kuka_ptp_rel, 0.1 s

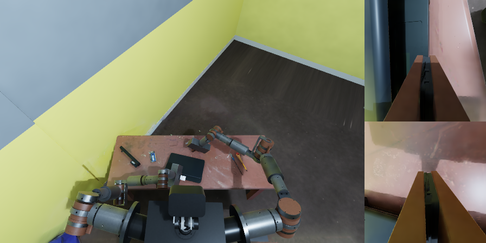R joints -26 77 18 -56 71 63 62, 534 -63 47, 12 34 -93, -18 -91 -36, 0. L joints -109 -92 163 -112 -7 96 14, 310 23 68, 20 -35 -92, -94 20 -28, 0. Camera -129 12 1384, 57 1 -82, 3 -100 1

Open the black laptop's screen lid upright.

R: PTP_REL {A1 0.07, A2 -0.59, A3 -0.03, A4 -0.50, A5 0.07, A6 0.36, A7 0.03}
L: PTP_REL {A1 3.23, A2 0.11, A3 0.63, A4 -0.26, A5 6.84, A6 -1.96, A7 1.91}
